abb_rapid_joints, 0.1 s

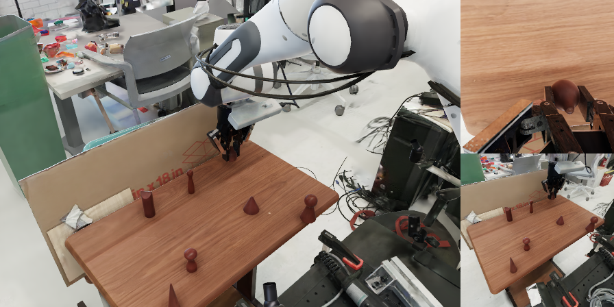R joints -3 44 -7 -92 8 135 -11, 684 -111 66, 0 1 -100, 5 100 1, 31. Camera 25 443 713, 61 -51 -60, -64 -77 0
MoveAbsJ [-3.3,43.9,-7.3,-91.6,7.5,135.4,-11.0], vmax, fine, tool0;
g_MoveTo 31.4;

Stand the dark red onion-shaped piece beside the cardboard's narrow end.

MoveAbsJ [-5.9,48.0,-7.2,-87.2,6.6,135.5,-15.7], vmax, fine, tool0;
g_MoveTo 0.0;
